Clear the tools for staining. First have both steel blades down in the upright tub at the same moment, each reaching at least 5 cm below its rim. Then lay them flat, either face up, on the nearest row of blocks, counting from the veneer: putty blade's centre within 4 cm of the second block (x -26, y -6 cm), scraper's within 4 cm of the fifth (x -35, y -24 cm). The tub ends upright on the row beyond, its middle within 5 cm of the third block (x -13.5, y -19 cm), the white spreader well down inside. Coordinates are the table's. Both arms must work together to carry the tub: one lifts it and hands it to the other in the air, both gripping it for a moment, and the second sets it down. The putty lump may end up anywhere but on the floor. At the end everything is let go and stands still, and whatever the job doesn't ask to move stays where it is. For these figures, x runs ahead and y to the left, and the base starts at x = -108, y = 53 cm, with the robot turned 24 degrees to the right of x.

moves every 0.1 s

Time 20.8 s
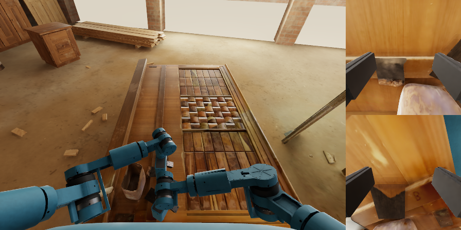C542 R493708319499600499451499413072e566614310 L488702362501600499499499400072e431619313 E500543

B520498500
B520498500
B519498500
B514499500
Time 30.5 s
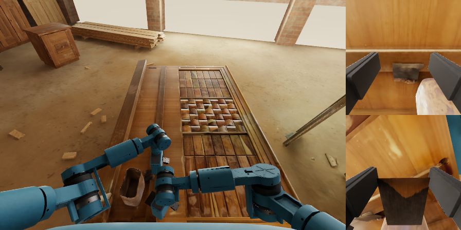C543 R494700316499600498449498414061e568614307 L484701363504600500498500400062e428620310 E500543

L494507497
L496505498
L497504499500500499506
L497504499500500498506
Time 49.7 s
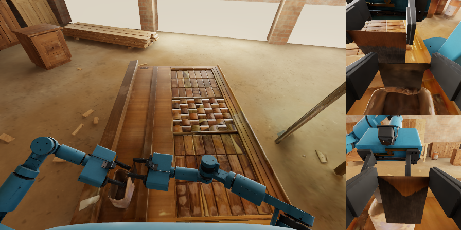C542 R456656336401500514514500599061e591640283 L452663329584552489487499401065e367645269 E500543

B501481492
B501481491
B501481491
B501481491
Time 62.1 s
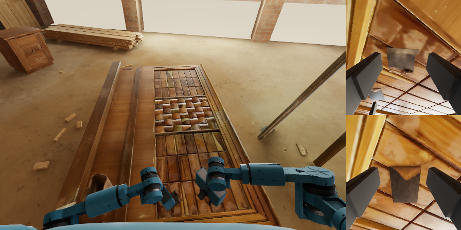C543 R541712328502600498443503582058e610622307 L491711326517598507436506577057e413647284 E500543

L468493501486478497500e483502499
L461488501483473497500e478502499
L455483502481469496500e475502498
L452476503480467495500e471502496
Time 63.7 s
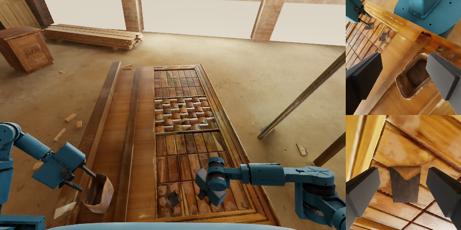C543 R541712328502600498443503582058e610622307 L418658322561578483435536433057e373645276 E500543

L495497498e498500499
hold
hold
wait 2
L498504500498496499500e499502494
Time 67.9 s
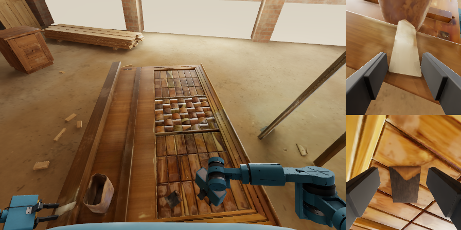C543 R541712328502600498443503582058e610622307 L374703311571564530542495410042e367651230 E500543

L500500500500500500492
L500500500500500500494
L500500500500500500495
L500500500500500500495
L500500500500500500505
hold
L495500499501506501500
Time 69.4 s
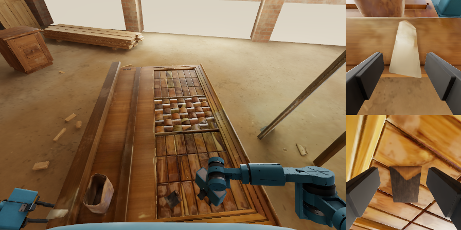C543 R541712328502600498443503582058e610622307 L367704308578563506509499400052e351643244 E500543

L495508500
L494508501
L497504501
L499501500500500500484
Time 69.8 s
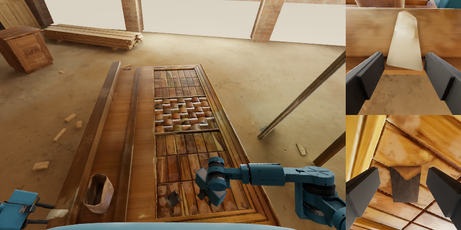C543 R541712328502600498443503582058e610622307 L366707308578563506509499400047e350642246 E500543

L500500500500500500484
L500500500500500500492
L500500500500500500495
L500494501500500500495
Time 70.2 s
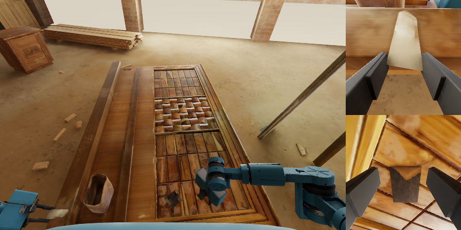C543 R541712328502600498443503582058e610622307 L366706308578563506509499400041e350642245 E500543

L500488501500500500495
L500486500500500500505
L499491500
L500492500
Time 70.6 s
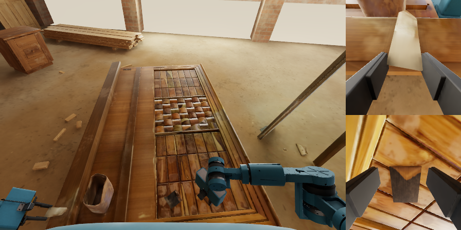C543 R541712328502600498443503582058e610622307 L366702309577563507509499400041e350642245 E500543

L500488500
L500488500
L500494500
hold
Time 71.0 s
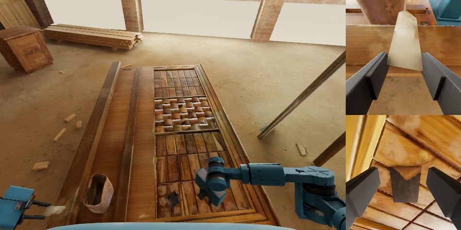C543 R541712328502600498443503582058e610622307 L366698309577563507509499400041e350642244 E500543

hold
hold
L502499501500502501500e500500502
L509497503498507503500e501500510
L518494505497513506500e503500520
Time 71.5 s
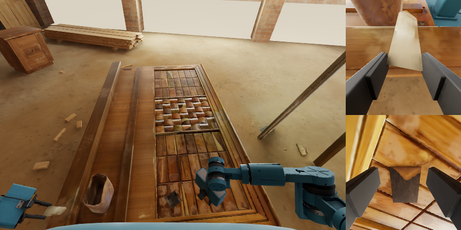C543 R541712328502600498443503582058e610622307 L368697309575566500502497400041e350642247 E500543

L524489509497519510500e506500528
L526484513497522514500e507498537
L523478518498524518500e508495543
L519472523501524521500e510492547
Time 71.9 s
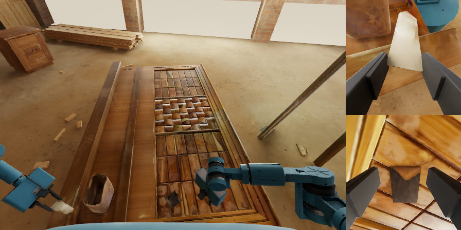C543 R541712328502600498443503582058e610622307 L376692313558578477475490404041e352641260 E500543

L515465529504523524500e511489549
L512460533507520525500e512486550
L510455535510517525500e513484547
L508453534513514523500e513483543
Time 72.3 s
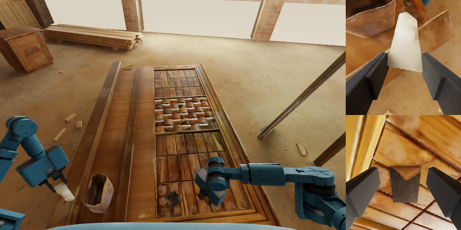C543 R541712328502600498443503582058e610622307 L381673327512596475451484414041e358635282 E500543

L508454531514511520500e512483537
L507459525513508516500e510484531
L506468519510506511500e508487523
L504481511506504506500e505492514
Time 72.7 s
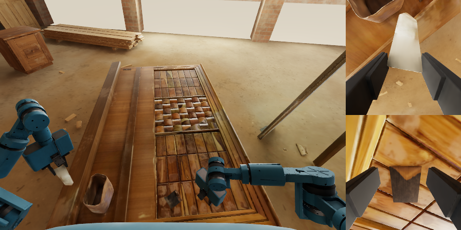C543 R541712328502600498443503582058e610622307 L384658337490599490445486418041e362629293 E500543

L502492504502501502500e502497505
hold
hold
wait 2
L501501501e501501499
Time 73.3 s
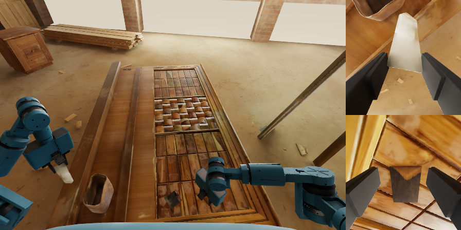C543 R541712328502600498443503582058e610622307 L384657337489599492445487418041e363629295 E500543

L503502503502499500500e506504499
L506504505503498501500e512509498
L510506506504497501500e519512498
L513507508505496500500e525515497
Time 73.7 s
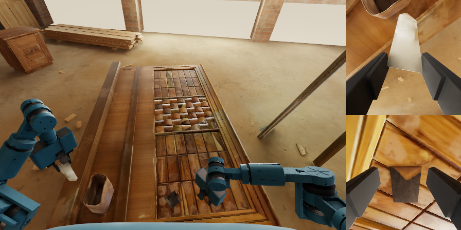C543 R541712328502600498443503582058e610622307 L387658340488599497448491415041e369632294 E500543

L515508508505495500500e530517496
L517508506505494500500e535517495
L519508504505493501500e538518494
L519508502505491501500e541517492
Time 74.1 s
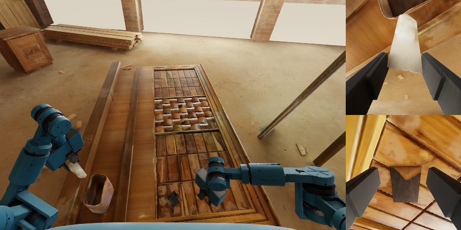C543 R541712328502600498443503582058e610622307 L393661343486599503456497410041e381638293 E500543

L519507499505491500500e544516490
L518507496504490500500e545514489
L518506492503489501500e546512488
L517505488502489501500e545509487
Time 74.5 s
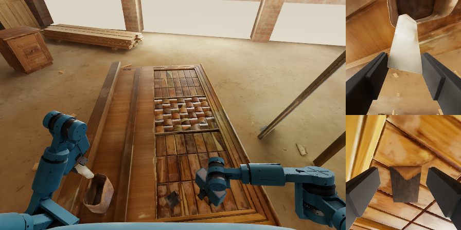C543 R541712328502600498443503582058e610622307 L400663341483598507473502404041e402644287 E500543

L517504486501489501500e544507487
L515503484500490501500e542504487
L514503483499491501500e538502487
L513502483499491501500e533501488
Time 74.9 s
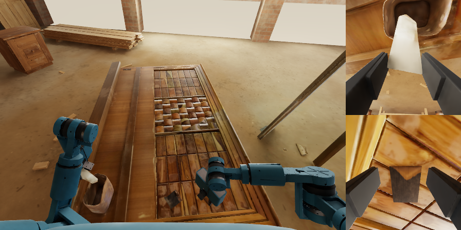C543 R541712328502600498443503582058e610622307 L406664334480598505487502401041e419646282 E500543

L511501484499492501500e529499490
L509501485498494500500e524499492
L506501489498495500500e517499494
L504500494499497500500e510499496
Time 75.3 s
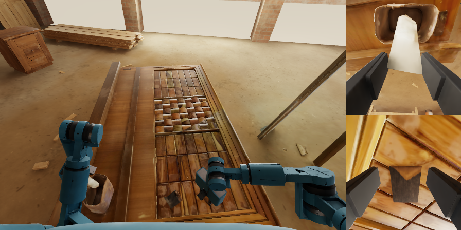C543 R541712328502600498443503582058e610622307 L408664329479598501496500400041e427645279 E500543

L502500497e504500498
hold
hold
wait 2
R497499505500502502500 L500505498
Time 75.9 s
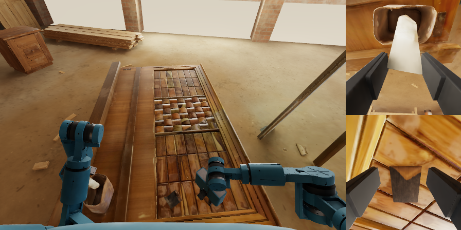C543 R541712329502600498443503582058e610622307 L409665328479598500497500400041e428646278 E500543

R495498511500505503500 L500510496500500499500
R494498513500506503500 L500513495
R493498513500506503500 L501513495500501498500
R494497512500507503500 L501513497e489508491
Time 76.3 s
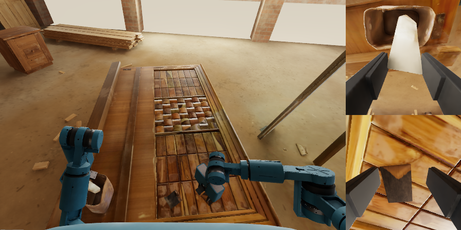C543 R539711334497600498450500587058e609621307 L409670326481598500496499400041e428648274 E500543

R494496512500507503500 L500513498e486508492
R494497513500506503500e497505497 L498513499
R493497513500506503500e497505496 L499513500
R495498508500505503500 L500510500
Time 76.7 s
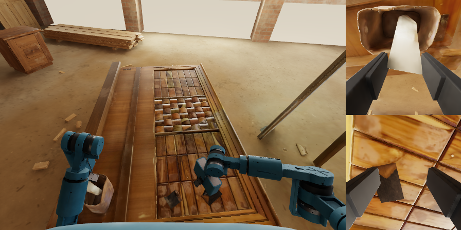C543 R537709339493600499458498591058e608622307 L409674326482598501496500400041e425650271 E500543

R495496508500505503500 L500510499
R495494510500506503500 L500512499e486506494
R495493511500507503500 L500514499e482507494
R494493511500507503500 L499514499
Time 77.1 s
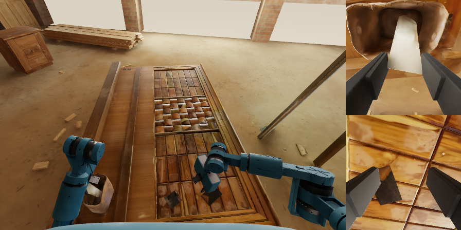C543 R534707343488599499467497594058e609622307 L409680326481598500496500400041e420652268 E500543

R495494508500505502500 L500510499
R496493508501505502495 L500509500
R495492510501506503495e500504497 L500512500e487504496
R495492510500506504500e499504497 L500514499e484505495
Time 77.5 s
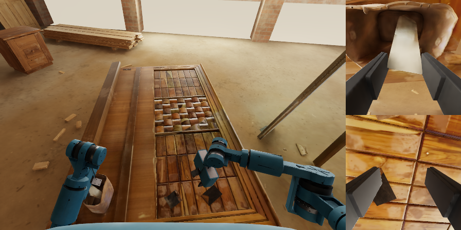C543 R532703348484599502475494597054e608622307 L409684326482598500496500400041e418653266 E500543

R494491510500506504500 L498513499
R496494507500505502500 L499510499
R496494508500505502500 L500510500
R495492509500506503500 L500512500e487503497
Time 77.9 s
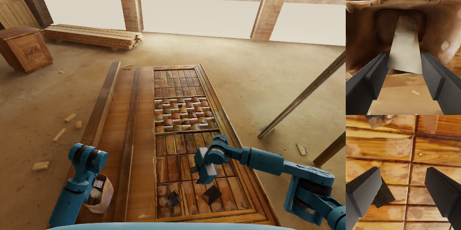C543 R531701350480598503484494598054e608622307 L409689326482598501496500400041e415655264 E500543

R495491510500507503500 L500513499e484503496
R496492510500506503500e496506496 L499512499
R495492510500506503500e496508495 L499511499
R494492508500506504500 L500510500
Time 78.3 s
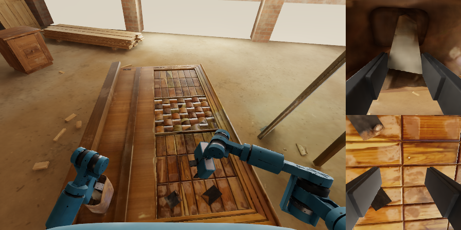C543 R528697355476597505494493600054e607623306 L409694326482598501496500400041e411656262 E500543

R496495505500503502500 L500506500
R497495506500504502500 L500502499500499500514e489500502
R496493509500506503500e495506496 L500500500500499500511e488500503
R497495506500504502500e494507495
